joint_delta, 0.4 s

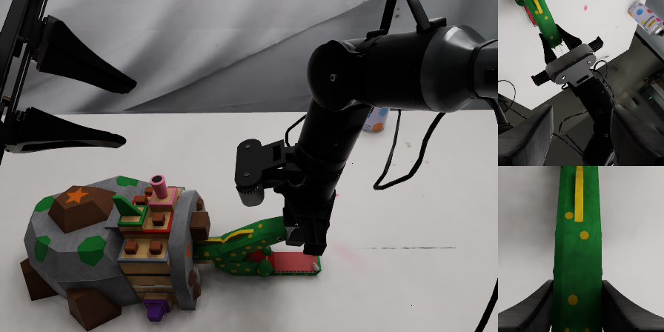R joints 34 108 -81 9 61 -59, 302 -57 103, 0 17 -98, 100 -2 0, 32. L joints -8 73 -65 -52 67 -63, 259 109 323, 28 -75 -60, 84 -12 54, 44. Camera 27 -15 471, 73 4 -68, 0 -100 -5

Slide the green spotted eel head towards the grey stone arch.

R514518468498510523488 L500500500500500500499
